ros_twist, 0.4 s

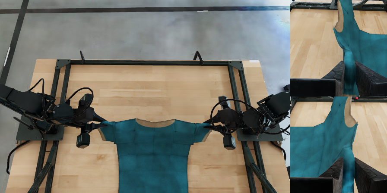R -53 -202 239, 3 83 -56, 100 -3 2, 12. L -51 179 243, 3 -84 -54, -100 -4 0, 12. Camera -314 42 1051, 42 -2 -91, 0 -100 2

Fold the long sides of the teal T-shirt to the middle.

right_twist: {linear: {x: 0.158, y: 0.002, z: -0.136}, angular: {x: -0.03, y: 0.07, z: -0.08}}
right_gripper: {position: 0.000}
left_twist: {linear: {x: 0.158, y: 0.002, z: -0.135}, angular: {x: 0.01, y: 0.02, z: 0.10}}
left_gripper: {position: 0.000}
